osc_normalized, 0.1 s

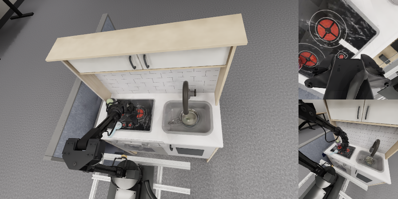R 240 31 74, -3 7 -100, -75 -66 -3, 47. Camera 5 -251 746, 44 28 -85, 15 -96 -24

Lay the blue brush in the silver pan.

[-0.022, 0.082, 0.004, 0.010, 0.029, 0.026, -0.82]
